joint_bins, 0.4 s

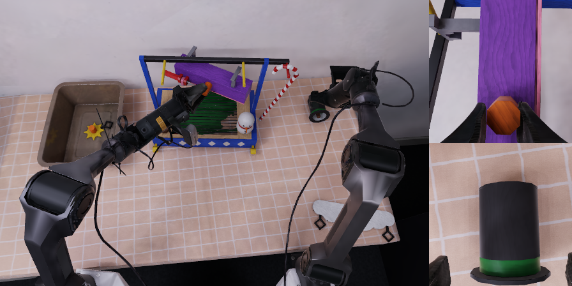R joints -19 123 -101 6 53 -18, 485 -445 88, 31 -2 -95, -8 -100 0, 74. L joints -24 118 -71 40 -54 59, 459 -45 231, 57 -82 4, 1 -4 -100, 20. Camera 4 -29 856, 43 -5 -90, -8 -100 2

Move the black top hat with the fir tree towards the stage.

128 128 128 128 128 128 188 129 120 122 135 138 117 0
